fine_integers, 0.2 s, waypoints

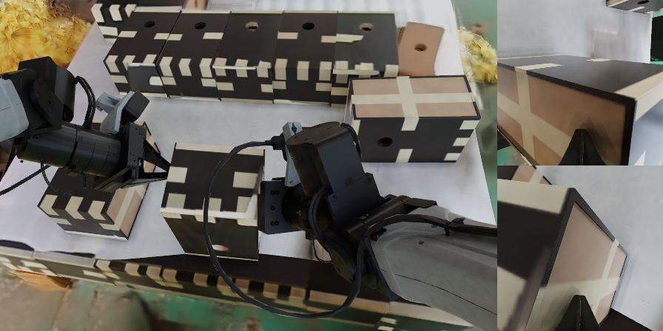R 331 93 184, 44 63 -64, 46 -77 -44, 0. L 335 244 212, 34 -58 -74, 5 -77 63, 0. Camera 59 3 659, 55 22 -81, 22 -97 -11
33147,9258,18397,-23709,-4201,-7985,0,33525,24409,21228,24318,2158,3998,0

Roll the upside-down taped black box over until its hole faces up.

31884,11727,19699,-22628,-5097,-7547,0,33839,21875,21378,23060,1806,3128,33
